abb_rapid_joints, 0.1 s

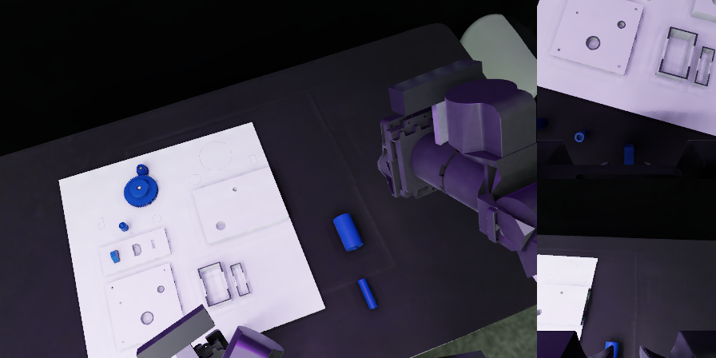R joints 0 72 73 -41 0 0, 340 -248 230, 76 1 -65, 0 -100 0, 28. L joints -51 80 51 -48 -23 -60, 182 77 57, 43 8 -90, 20 -98 1, 37. Camera 157 10 761, 39 -16 -91, -40 -92 -1
T_ROB_R: MoveAbsJ [0.2,71.9,72.6,-41.0,-0.2,0.3], vmax, fine, tool0;
T_ROB_R: g_MoveTo 27.9;
T_ROB_L: MoveAbsJ [-50.7,79.8,50.6,-47.8,-22.7,-59.8], vmax, fine, tool0;
T_ROB_L: g_MoveTo 37.4;

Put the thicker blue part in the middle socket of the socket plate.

T_ROB_L: MoveAbsJ [-50.2,81.5,50.5,-45.9,-22.6,-58.1], vmax, fine, tool0;
T_ROB_L: g_MoveTo 37.8;
